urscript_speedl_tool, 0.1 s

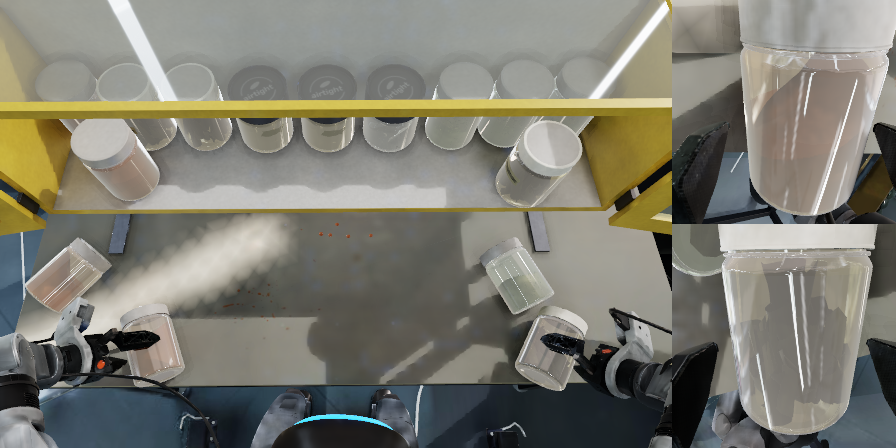R 364 741 101, -35 86 37, 73 50 -46, 82. L -327 744 109, 47 85 26, 77 -53 36, 82. Camera 805, 0 91 41, 100 0 0

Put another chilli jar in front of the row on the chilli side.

speedl(in_tool([0.005, 0.000, 0.038, -0.02, 0.01, 0.00]), a=5) # right
rq_move(0) # right
speedl(in_tool([0.009, 0.006, 0.036, 0.00, 0.00, 0.00]), a=5) # left
rq_move(0) # left
